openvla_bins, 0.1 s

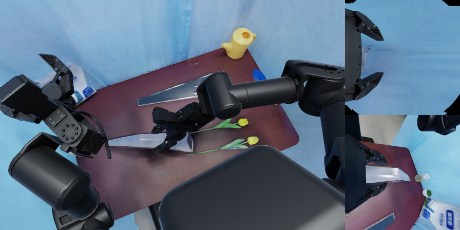R -75 103 715, -64 47 61, -14 -85 51, 63. L -355 -107 413, -74 -63 24, 67 -71 21, 108. Camera 836, 0 -28 -96

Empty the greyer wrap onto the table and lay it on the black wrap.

128 122 129 127 127 124 124 128 128 128 128 128 128 255
